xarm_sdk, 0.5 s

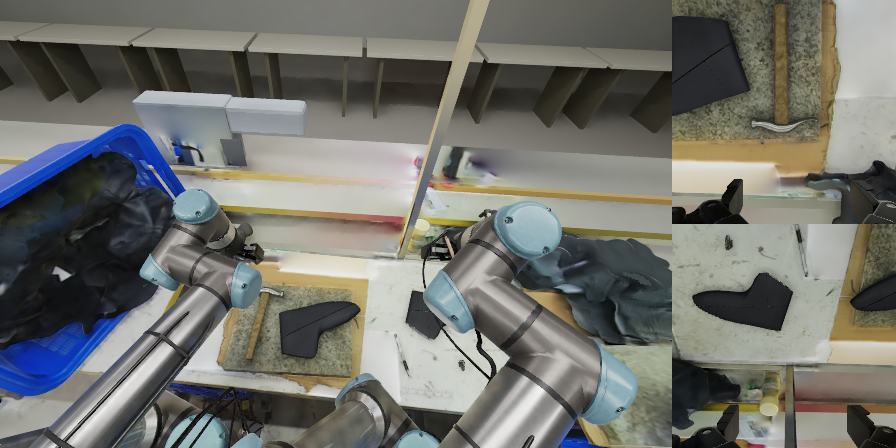R 369 -291 446, 49 -3 -87, 1 100 -3, 87. L 428 246 292, 27 -2 -96, 2 100 -1, 87. Camera -47 -42 986, 68 3 -73, 6 -100 2
right.set_servo_cartesian([368.7, -290.7, 446.2, -178.2, 29.6, -179.6])
right.set_gripper_position(848)
left.set_servo_cartesian([427.6, 245.7, 292.4, -179.1, 15.8, 179.2])
left.set_gripper_position(846)

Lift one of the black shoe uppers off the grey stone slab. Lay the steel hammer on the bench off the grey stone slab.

left.set_servo_cartesian([424.4, 227.5, 105.1, -179.9, 0.0, 179.0])
